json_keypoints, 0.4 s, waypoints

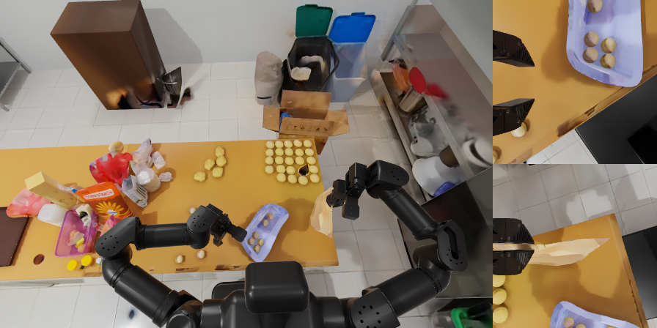R 393 -312 240, 0 0 -100, 27 96 0, 9. L 301 165 122, 0 0 -100, -83 56 0, 50. Camera 53 54 1228, 49 0 -87, -4 -100 -2
{"right": {"points": [392.9, -311.9, 359.8, 389.1, -326.0, 239.8, 396.9, -298.4, 239.7]}, "left": {"points": [300.0, 165.0, 242.4, 271.6, 185.2, 122.3, 329.5, 145.5, 122.5]}}

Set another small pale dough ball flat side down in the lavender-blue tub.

{"right": {"points": [393.0, -311.7, 359.9, 390.3, -321.6, 240.0, 395.8, -302.4, 239.9]}, "left": {"points": [251.9, 269.4, 199.7, 222.5, 289.8, 79.7, 281.3, 249.4, 79.7]}}
